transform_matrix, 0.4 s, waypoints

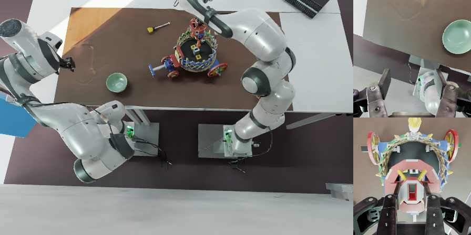R 509 -82 357, 6 -18 -98, -92 -39 2, 35. L 202 566 349, 12 13 -98, 30 -95 -9, 66. Camera -219 11 1142, 25 1 -97, 3 -100 0
right matrix: 0.388 -0.920 0.056 0.509 -0.903 -0.391 -0.177 -0.082 0.185 0.018 -0.983 0.357; gripper: 0.035
left matrix: 0.947 0.299 0.116 0.202 0.285 -0.950 0.128 0.566 0.149 -0.088 -0.985 0.349; gripper: 0.066

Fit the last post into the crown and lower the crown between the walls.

right matrix: 0.409 -0.908 0.094 0.502 -0.886 -0.420 -0.196 -0.094 0.217 -0.003 -0.976 0.353; gripper: 0.000
left matrix: 0.904 0.425 0.038 0.181 0.424 -0.905 0.043 0.617 0.053 -0.023 -0.998 0.365
